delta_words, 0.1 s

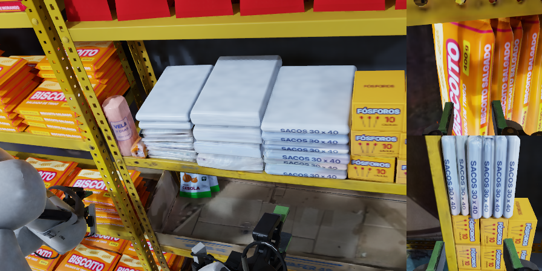R 9 662 542, 43 10 90, 3 -99 10, 62. L -536 916 932, 25 50 83, -11 87 -48, 42. Camera 1042, -13 62 78, 98 20 0

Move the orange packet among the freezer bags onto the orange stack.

R right 0 open 1 L left 10 up 21 near 38 tipaway 3 cw 6 tipright 1 close 1
